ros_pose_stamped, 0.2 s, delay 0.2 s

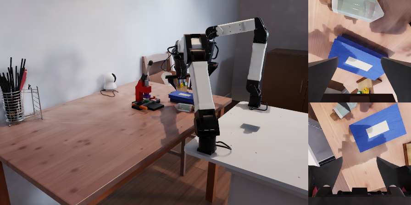R 278 -224 158, 5 25 -97, 92 -38 -5, 69. L 324 -88 109, 7 -35 -94, 89 45 -10, 69. Camera -343 1109 502, 55 -77 -33, -81 -58 1
right_pose: {position: {x: 0.2776, y: -0.2243, z: 0.1580}, orientation: {x: -0.825, y: -0.550, z: -0.092, w: 0.092}}
right_gripper: {position: 0.0692}
left_pose: {position: {x: 0.3244, y: -0.0878, z: 0.1092}, orientation: {x: 0.506, y: 0.844, z: -0.133, w: 0.119}}
left_gripper: {position: 0.0687}

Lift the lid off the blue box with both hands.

right_pose: {position: {x: 0.3175, y: -0.2466, z: 0.1254}, orientation: {x: -0.723, y: -0.655, z: -0.138, w: 0.169}}
right_gripper: {position: 0.0703}
left_pose: {position: {x: 0.3430, y: -0.0882, z: 0.1017}, orientation: {x: 0.628, y: 0.739, z: -0.177, w: 0.168}}
left_gripper: {position: 0.0696}
